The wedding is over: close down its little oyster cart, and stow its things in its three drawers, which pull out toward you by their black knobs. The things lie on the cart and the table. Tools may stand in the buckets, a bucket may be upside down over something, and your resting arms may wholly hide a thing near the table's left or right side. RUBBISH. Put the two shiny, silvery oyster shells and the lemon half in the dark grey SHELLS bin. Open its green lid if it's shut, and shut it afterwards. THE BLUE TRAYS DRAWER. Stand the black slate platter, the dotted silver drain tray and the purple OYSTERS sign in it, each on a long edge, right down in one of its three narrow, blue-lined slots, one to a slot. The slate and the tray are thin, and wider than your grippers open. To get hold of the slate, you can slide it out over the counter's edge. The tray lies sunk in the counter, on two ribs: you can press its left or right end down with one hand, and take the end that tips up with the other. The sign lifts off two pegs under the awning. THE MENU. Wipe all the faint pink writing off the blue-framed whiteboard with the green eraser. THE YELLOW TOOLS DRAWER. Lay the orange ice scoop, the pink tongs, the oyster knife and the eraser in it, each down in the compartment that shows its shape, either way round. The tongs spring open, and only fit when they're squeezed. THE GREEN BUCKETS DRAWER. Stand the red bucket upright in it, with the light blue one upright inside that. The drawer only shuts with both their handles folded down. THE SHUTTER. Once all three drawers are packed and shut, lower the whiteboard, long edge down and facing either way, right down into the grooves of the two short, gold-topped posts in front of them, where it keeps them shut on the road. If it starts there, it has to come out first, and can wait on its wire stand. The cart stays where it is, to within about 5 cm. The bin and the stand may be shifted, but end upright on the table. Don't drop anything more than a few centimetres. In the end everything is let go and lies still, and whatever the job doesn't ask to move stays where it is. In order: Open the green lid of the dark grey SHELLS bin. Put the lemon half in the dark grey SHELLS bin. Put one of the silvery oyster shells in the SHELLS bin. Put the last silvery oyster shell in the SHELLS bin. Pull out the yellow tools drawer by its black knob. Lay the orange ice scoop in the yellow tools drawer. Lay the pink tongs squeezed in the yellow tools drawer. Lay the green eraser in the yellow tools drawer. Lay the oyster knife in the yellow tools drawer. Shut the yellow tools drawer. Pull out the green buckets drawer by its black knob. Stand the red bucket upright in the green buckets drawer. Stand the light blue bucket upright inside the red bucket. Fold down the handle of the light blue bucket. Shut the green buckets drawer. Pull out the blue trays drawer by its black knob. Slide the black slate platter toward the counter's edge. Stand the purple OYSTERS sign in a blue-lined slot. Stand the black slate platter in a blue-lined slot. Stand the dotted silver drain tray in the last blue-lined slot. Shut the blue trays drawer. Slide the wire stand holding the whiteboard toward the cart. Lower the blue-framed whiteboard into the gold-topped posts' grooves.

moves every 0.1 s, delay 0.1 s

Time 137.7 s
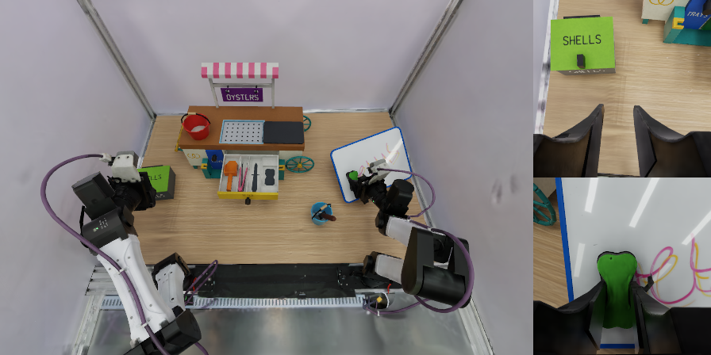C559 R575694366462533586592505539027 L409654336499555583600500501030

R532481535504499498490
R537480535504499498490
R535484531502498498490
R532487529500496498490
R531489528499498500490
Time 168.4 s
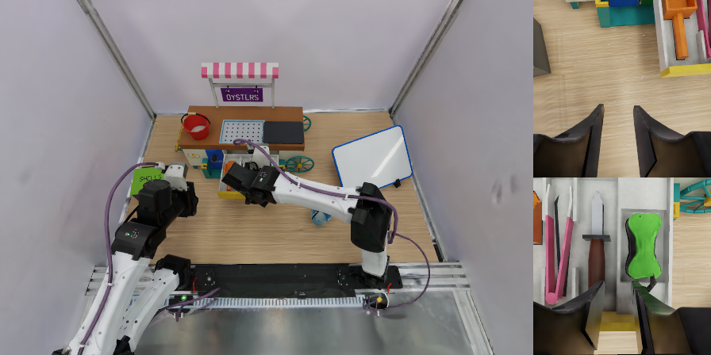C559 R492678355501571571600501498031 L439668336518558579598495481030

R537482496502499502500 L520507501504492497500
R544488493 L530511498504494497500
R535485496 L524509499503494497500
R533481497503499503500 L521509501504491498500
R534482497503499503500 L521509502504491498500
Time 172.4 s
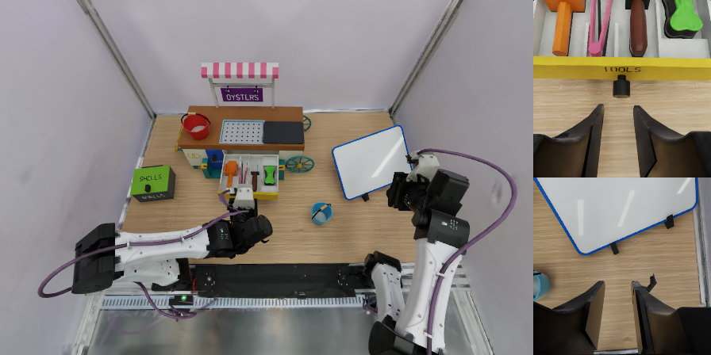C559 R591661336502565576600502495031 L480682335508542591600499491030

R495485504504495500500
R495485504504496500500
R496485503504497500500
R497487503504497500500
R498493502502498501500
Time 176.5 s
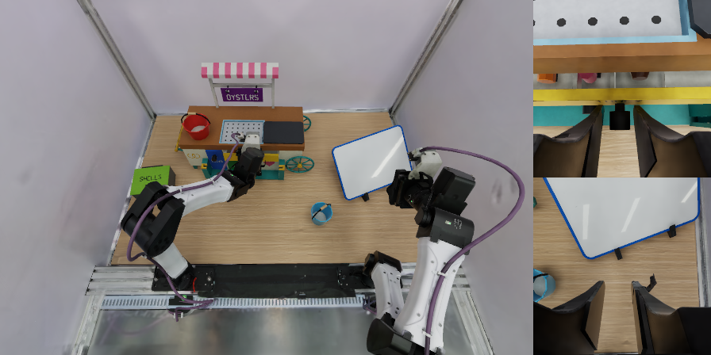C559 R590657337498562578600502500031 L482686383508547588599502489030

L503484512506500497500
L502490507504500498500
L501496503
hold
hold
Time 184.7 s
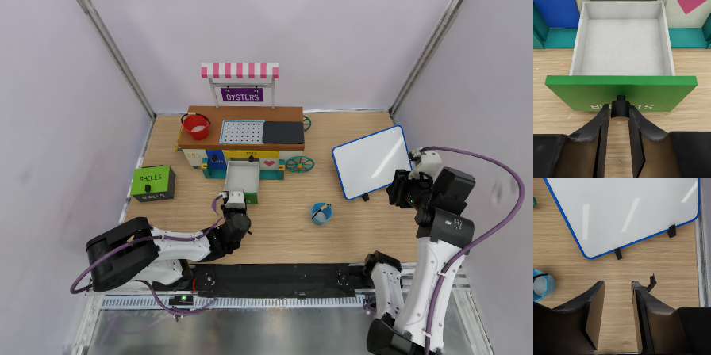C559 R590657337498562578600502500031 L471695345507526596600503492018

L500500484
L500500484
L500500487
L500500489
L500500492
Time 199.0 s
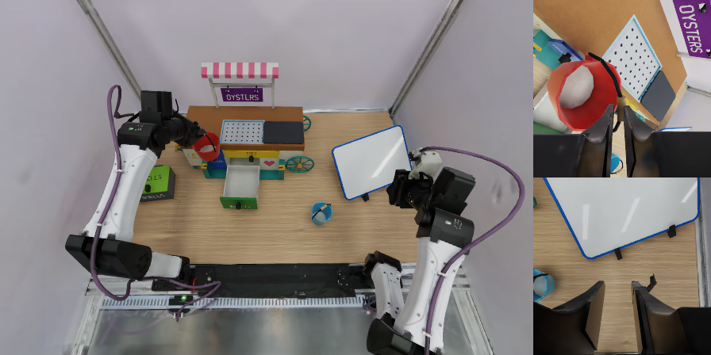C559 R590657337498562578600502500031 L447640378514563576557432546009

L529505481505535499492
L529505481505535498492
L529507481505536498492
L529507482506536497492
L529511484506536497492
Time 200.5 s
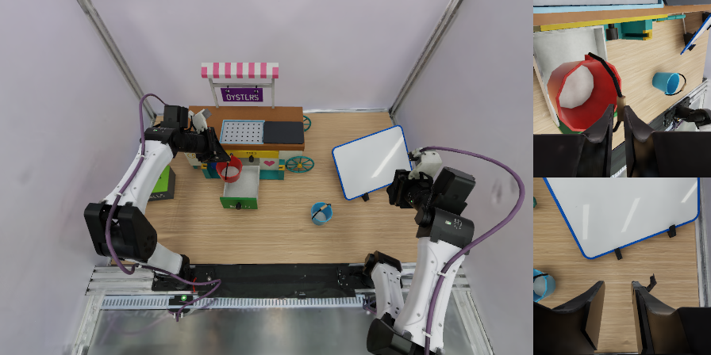C559 R590657337498562578600502500031 L466662369568563538572433482009

L520505490500516493492
L520505489500515493492
L520505489499515493492
L520504489499514493492
L518501489499513493492
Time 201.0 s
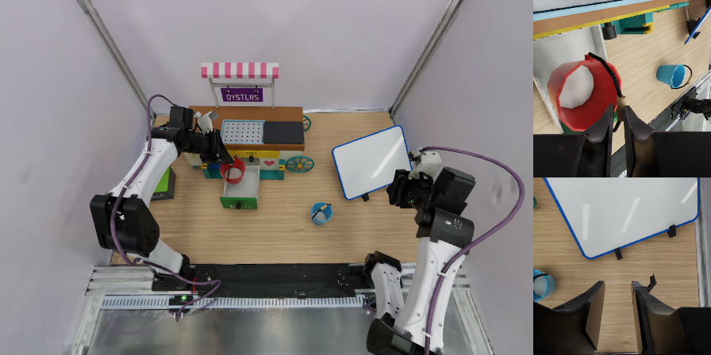C559 R590657337498562578600502500031 L468665369571562533570433476009

L516498489499511493492
L515496489499510493492
L514495489499509493492
L514495489499508492492
L514495489498508492492
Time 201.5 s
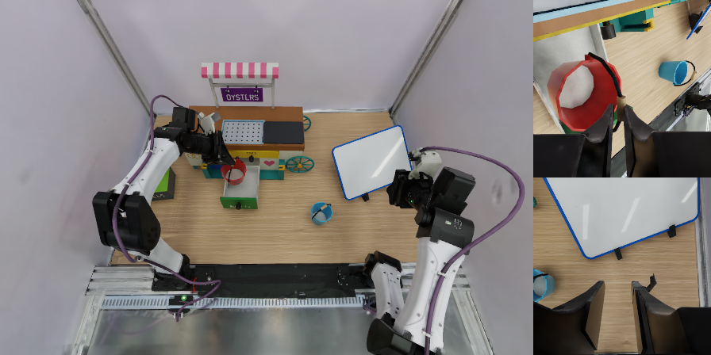C559 R590657337498562578600502500031 L468666369572562531569433473009

L513495490498507493492
L510497492498506494492
L507498494498504496492
L503498496499502497492
L501499497
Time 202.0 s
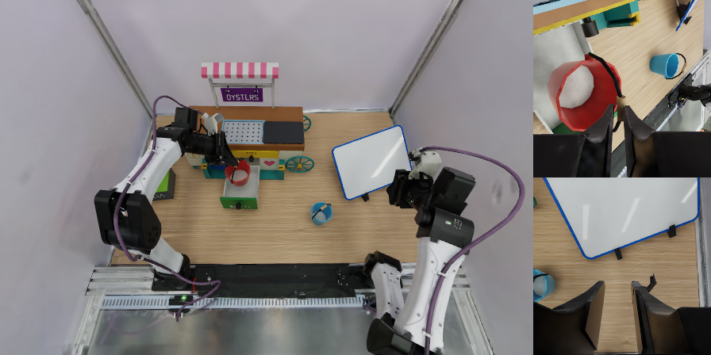C559 R590657337498562578600502500031 L472665367578558525563429469009

L500499498
hold
hold
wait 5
L499510500
L500522499500500501492
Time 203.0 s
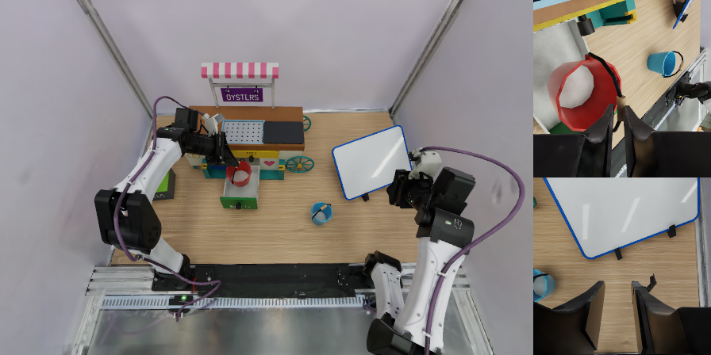C559 R590657337498562578600502500031 L472666366578557524562428469009

L500520500
L500518503
L501515508505501500492
L501518508505501500492
L501514507504501500492
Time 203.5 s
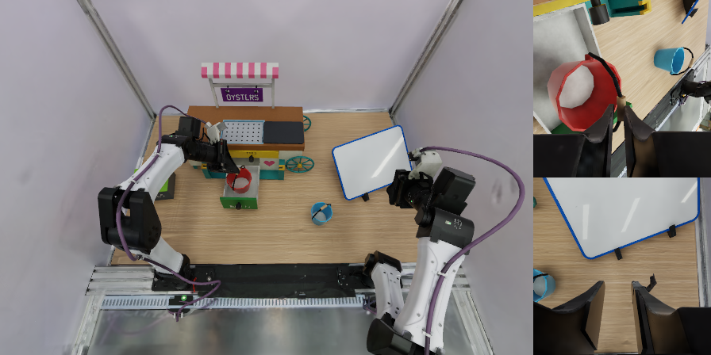C559 R590657337498562578600502500031 L472674364578559522563427471009

L501512507504501500492
L501512508504501500492
L501513507503501500492
L501514506
L501511506
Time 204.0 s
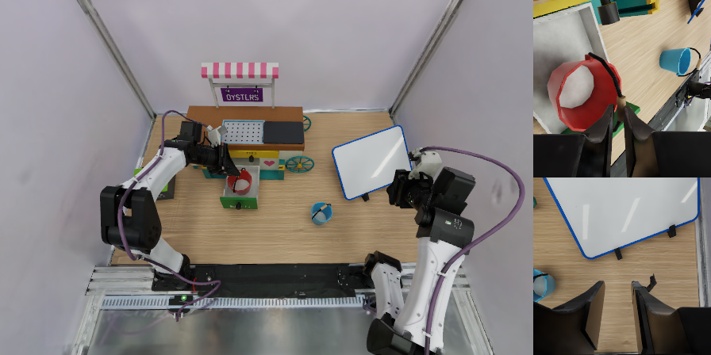C559 R590657337498562578600502500031 L472677364578558523562428470009

L501511506
L501511506
L501512506
L501510505
L501507505
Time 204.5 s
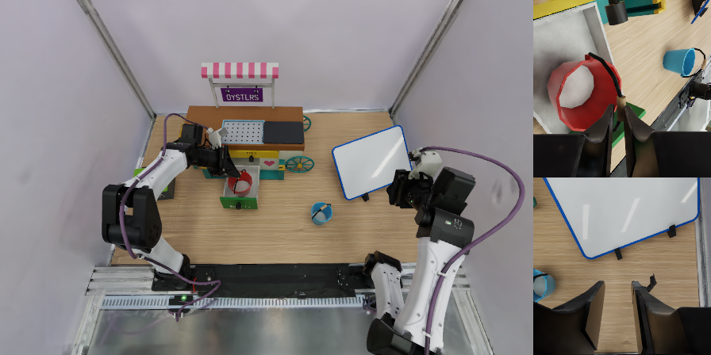C559 R590657337498562578600502500031 L472680364578558523562428470009

L501505505
L501504505
L501505505
L501504504
L501503503
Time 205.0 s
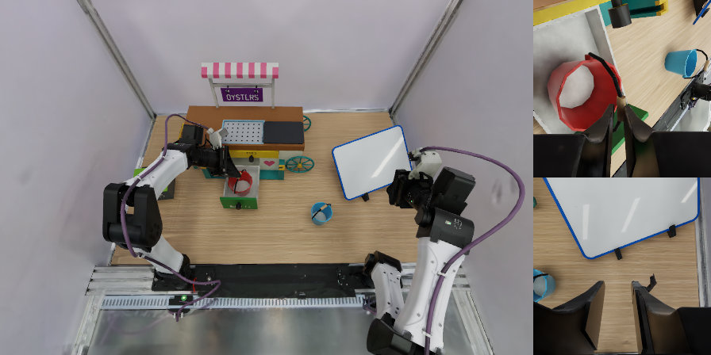C559 R590657337498562578600502500031 L472681365578558523562428469009

hold
hold
L504501500504500508507
L508502499507500515500
L510503499509499522500
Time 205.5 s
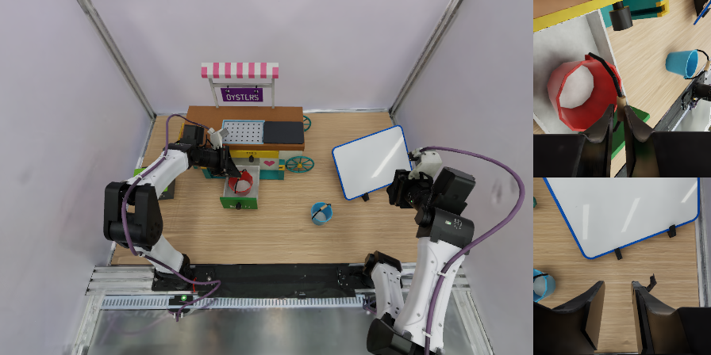C559 R590657337498562578600502500031 L473682365578558523563429467009

L508504498510498528500
L503505499511495530500
L498505500511494531500
L494506500511493532500
L493506500511492532500
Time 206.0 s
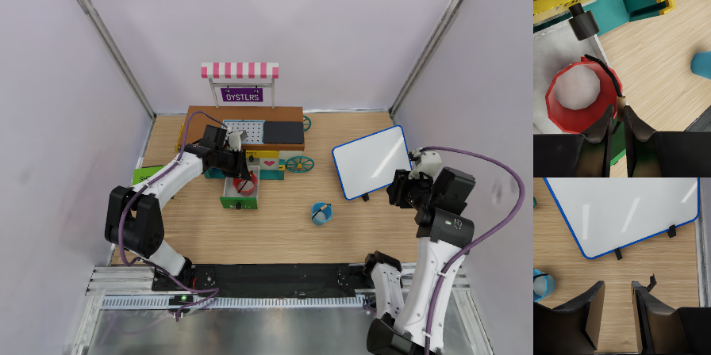C559 R590657337498562578600502500031 L482684363560574530577455455009

L491507501511492533500
L490507501512492533500
L489506502512492532500
L489507503512492532500
L488507504512491532500
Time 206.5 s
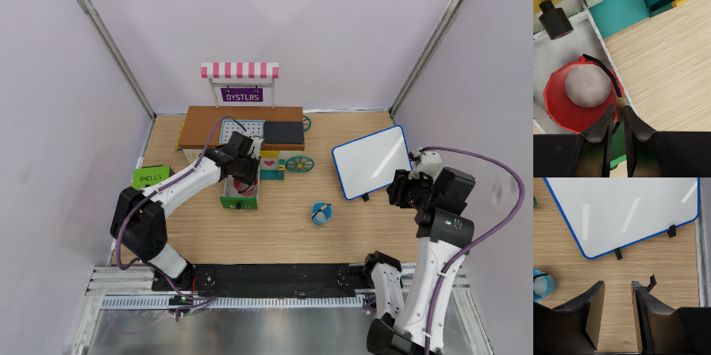C559 R590657337498562578600502500031 L485687361535584541586488451010

L487508504512491532500
L487508504512491532500
L486508505513491532500
L486508505513491531500
L485507505514491531500
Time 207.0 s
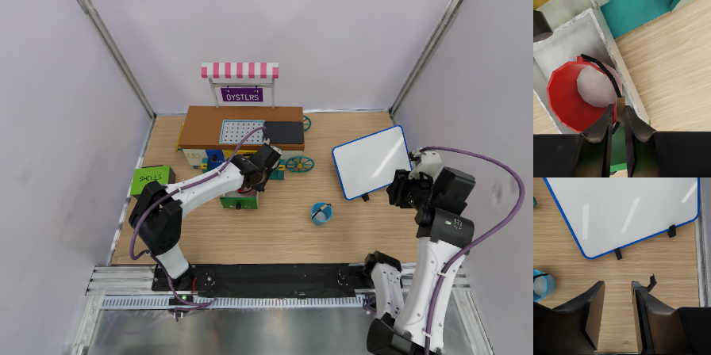C559 R590657337498562578600502500031 L487691360507585552584523451010

L484502505511491523500
L483500506511492522500
L481502505511491521500
L480503505511492523500
L479505503511492525500
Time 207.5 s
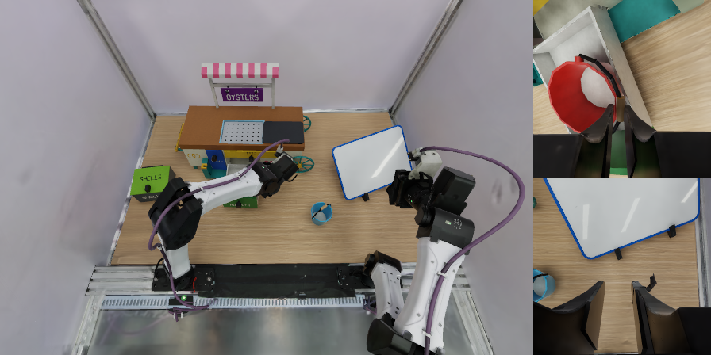C559 R590657337498562578600502500031 L489693361491578561578544455010

L478506502510492525500
L477507501509492525500
L477506500507492520500
L476505499504493516500
L477503499502493511500
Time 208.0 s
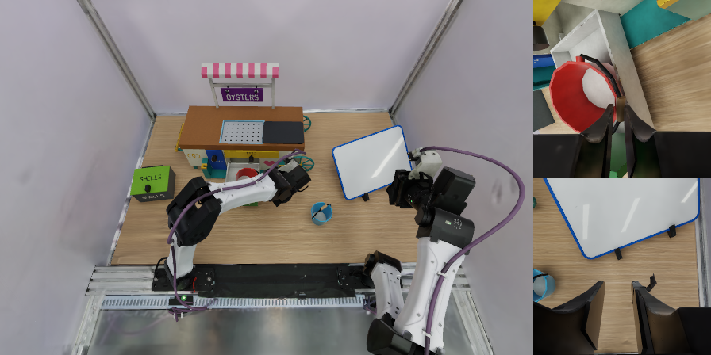C559 R590657337498562578600502500031 L490694362478570568570560461010

L478503498501493510500
L478503498501494509500
L478503498500494510500
L480503497500495509500
L482502497499496508500
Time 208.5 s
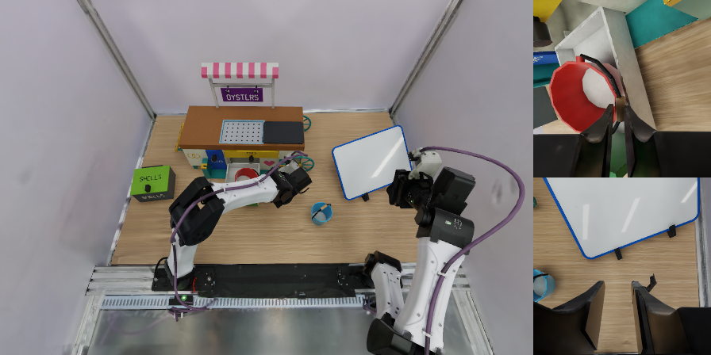C559 R590657337498562578600502500031 L488695362473567570569564465010

L486501497498497506500
L488501497498498504500
L492500499499499503500
L495500500
L496500500
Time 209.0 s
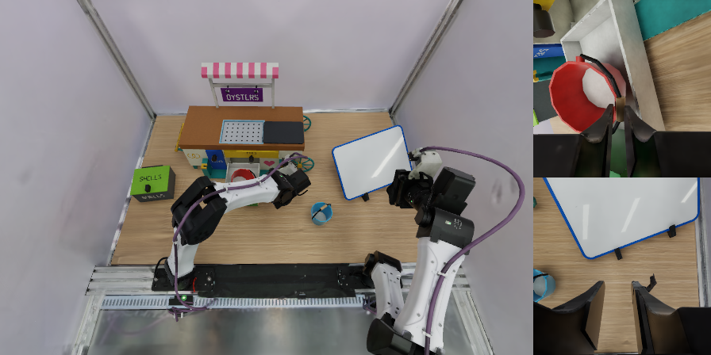C559 R590657337498562578600502500031 L486695361469566569566567466010

L496500500
L498500500
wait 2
L499498500
L499496500
L500496500
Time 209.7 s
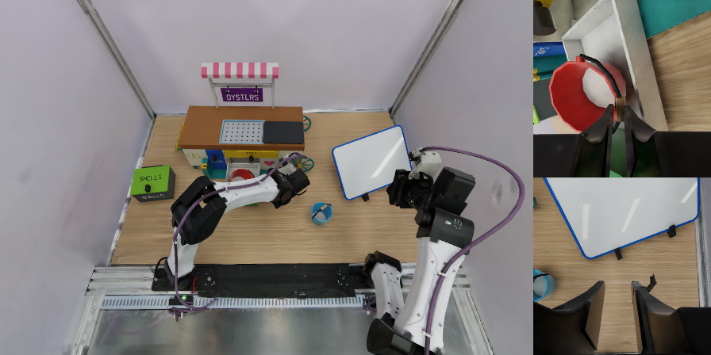C559 R590657337498562578600502500031 L485695361468566568566567466010

L500496500
L500496500
L501496500
L501496500500500499514
L501496500500500499509
L502496500500500499507
L505496501
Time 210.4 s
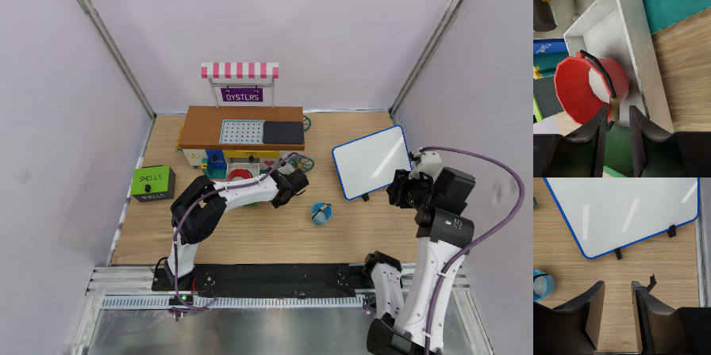C559 R590657337498562578600502500031 L483695361466566567565568466020

L506496501501501497500
L506497501
L506497501
L507491497
L508485493
L509475489
L512467487501500497500
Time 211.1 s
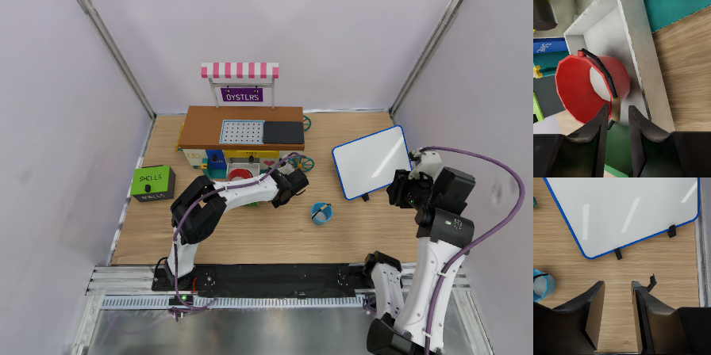C559 R590657337498562578600502500031 L483694360465567566564568465019

L515453484503500497500
L515443482504500497500
L508452486504499498500
L501466491504499499500
L496481495503499500500
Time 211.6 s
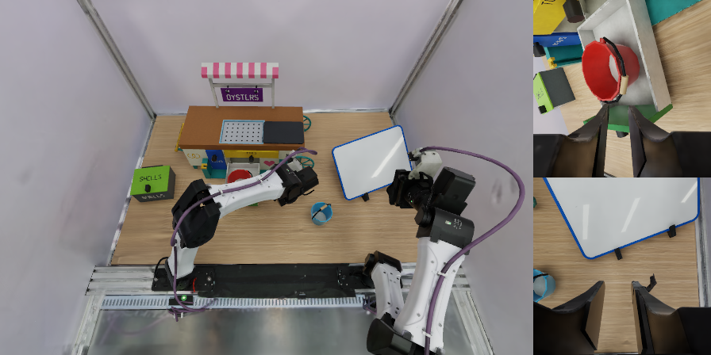C559 R590657337498562578600502500031 L488683355468568566566566464019

L497487498
L500488499504500499500
L501488500504500499500
L502489501504500498500
L502490501504500499500
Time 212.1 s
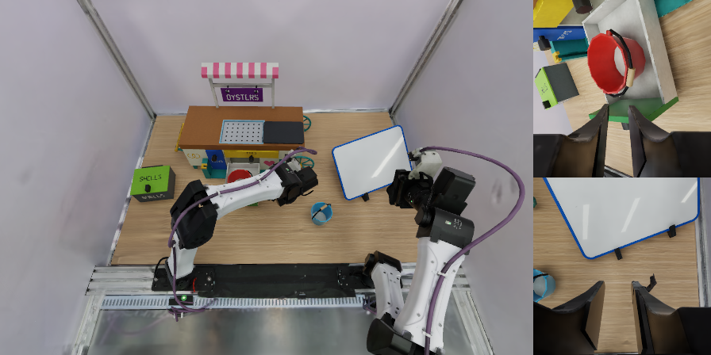C559 R590657337498562578600502500031 L487681354467568565566566464019

L502492502503500499500
L502494503
L500496503
L499498502
hold
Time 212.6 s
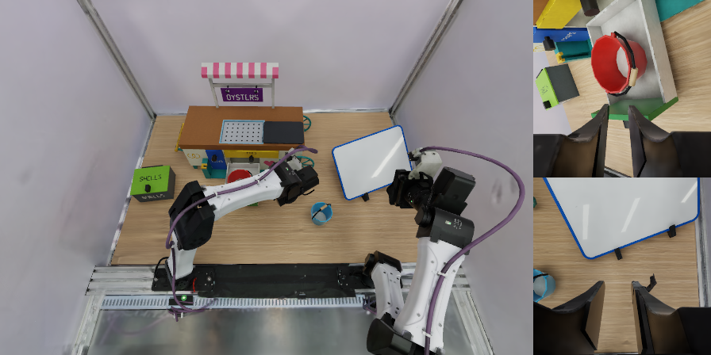C559 R590657337498562578600502500031 L488679354468567567567566466019

hold
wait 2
L514500495495504495500
L528499490491508489500
L541499485486512483500
L549501480482515480500
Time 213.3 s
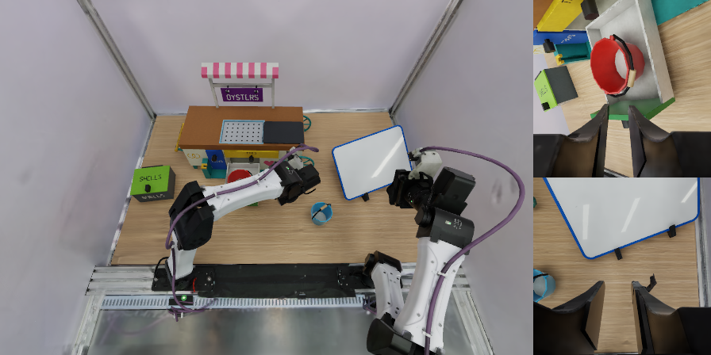C559 R590657337498562578600502500031 L490677354472569567568563464019

L552502479480517479506
L554502479479517478506
L556503478479518477507
L558503477479519477500
L559503476479519477500
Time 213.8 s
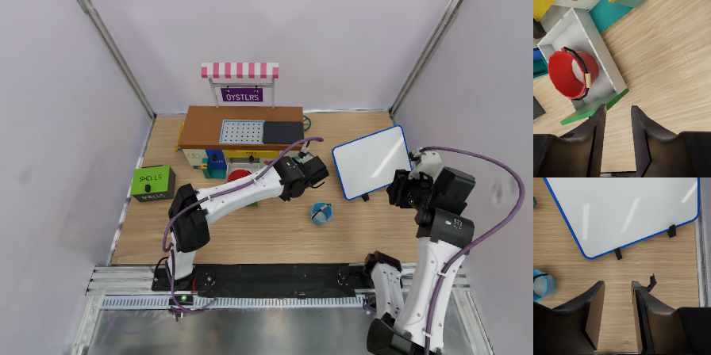C559 R590657337498562578600502500031 L505676348498584555574538444025

L561502475479520476500
L562503475479520476500
L563507475479520477500
L549510481484517483500
L548512482485516484500
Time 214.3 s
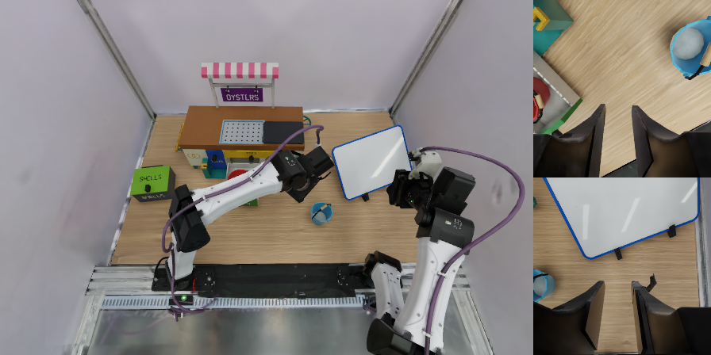C559 R590657337498562578600502500031 L522672342528589536569507428026

L544513483485515486500
L544511485486515485500
L538510489489513488500
L533509490490512489500
L531508492491511489500
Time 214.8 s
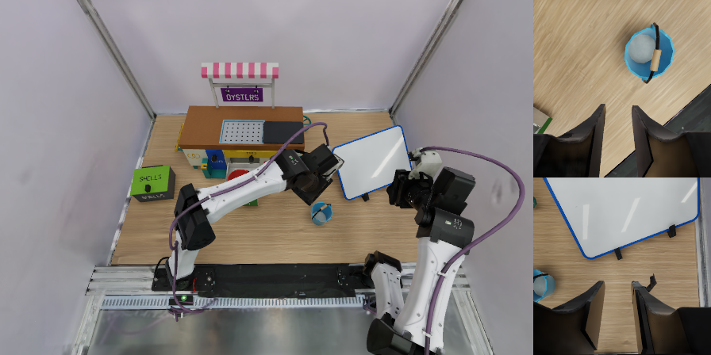C559 R590657337498562578600502500031 L531673337542588522561490422026

L531508493491510489500
L529509494492509490500
L527509496493509491500
L526508496493509491500
L526507496493509491500
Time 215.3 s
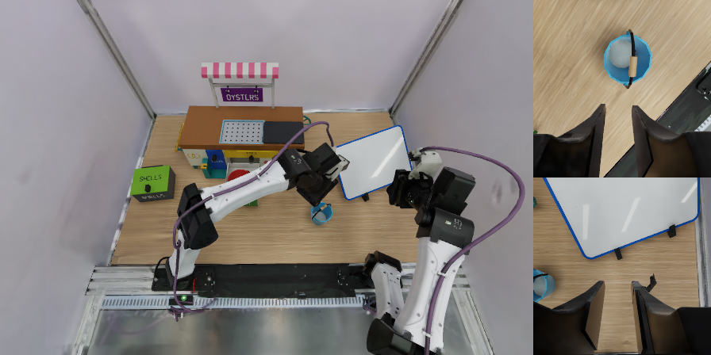C559 R590657337498562578600502500031 L536673335549586514556481420026

L525507497493508491500
L522508498495508492500
L519509499496507494500
L516509500496506495500
L515510500497506495500
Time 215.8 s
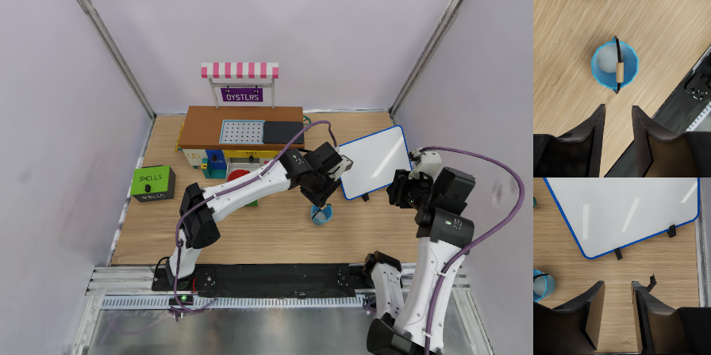C559 R590657337498562578600502500031 L539672333553584510553476419026

L514510501497505496500
L514510500497506496500
L512510500497505497500
L509506499497504497500
L505499499499502497500
